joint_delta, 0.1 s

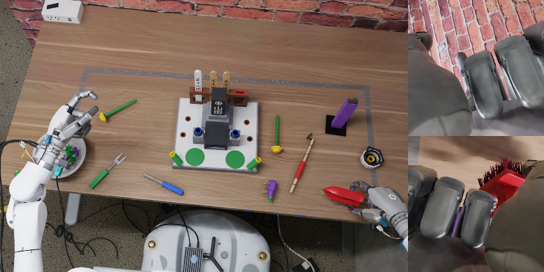R joints -102 -54 30 -86 -15 39 15, 361 -435 55, 12 53 -84, -98 19 -2, 40, tips -27 -139 241, -25 -189 241, -2 -142 143, 18 -144 136, 36 -150 126. L joints 82 27 -29 -115 -40 7 -30, 482 332 321, 37 -91 17, 89 29 -35, 35, tips -48 141 232, -46 183 232, -14 143 136, 7 145 130, 26 151 122. Camera -9 -10 1352, 38 4 -92, 10 -100 0

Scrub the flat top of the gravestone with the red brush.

R490530496423499431495486t500500500m500500500r500500500 L500500500500500500500502t500501500i500500500m500500500l500500500
